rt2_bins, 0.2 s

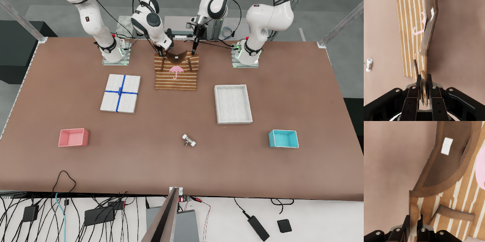R 46 -139 120, -29 -3 -96, 93 20 -29, 14. L 56 96 129, 62 -25 -74, -74 10 -66, 13. Camera 872 33 1034, -31 -1 -95, -2 100 0

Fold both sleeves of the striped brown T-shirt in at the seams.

0 144 128 161 126 126 128 254 145 128 161 132 131 129 255
